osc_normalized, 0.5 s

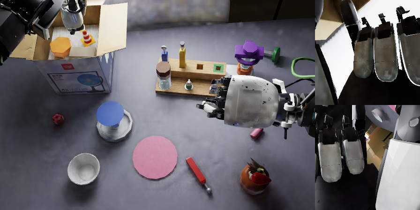R 457 -91 88, -3 43 -90, -9 -90 -43, 55, tips 39 111 69, 42 31 76, 22 73 5, 37 71 -9, 48 71 -25. L 643 212 167, 1 -53 -85, 100 2 0, 25, tips 45 -96 69, 44 -46 72, 22 -72 11, 34 -72 -3, 47 -70 -18. Camera 136 -7 712, 47 7 -88, 1 -100 -8

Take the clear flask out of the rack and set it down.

[0.188, 0.365, 0.131, -0.008, -0.510, -0.256, 0.06, 0.002, -0.018, -0.002, 0.002, 0.025, -0.005, 0.000, 0.000, 0.000, 0.000, 0.000, 0.000, 0.000, 0.000, 0.000, 0.000, 0.000, 0.000, 0.000, 0.000, 0.000, 0.36, 0.000, 0.000, 0.000, 0.000, 0.006, 0.002, 0.000, 0.000, 0.000, 0.000, 0.000, 0.000, 0.000, 0.000, 0.000]
